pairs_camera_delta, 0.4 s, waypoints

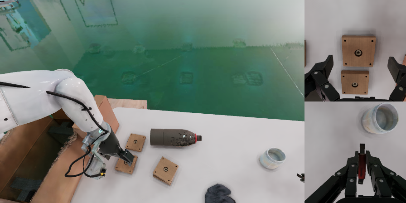R 493 247 499, 3 35 94, 51 -81 29, 13. L -133 247 646, 11 66 74, -95 -14 27, 94. Camera 712, -12 -65 -75

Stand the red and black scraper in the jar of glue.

R: position x=+4 y=-64 z=-6 rotation rx=+16.9 ry=-2.3 rz=+19.2 grip=-13 | L: position x=+0 y=+0 z=+0 rotation rx=+0.0 ry=-0.1 rz=+0.0 grip=+1
